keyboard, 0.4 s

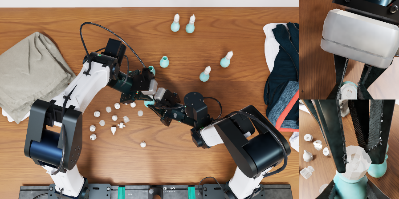R 10 830 280, -84 33 43, 46 0 89, 26. L 6 778 283, 74 65 -16, -18 -4 -98, 19. Camera 908, 1 94 33, 100 -1 0

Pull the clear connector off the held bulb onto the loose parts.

R> a5 r8 i1 q1 j1 x10 L> a3 r2 j2 x14
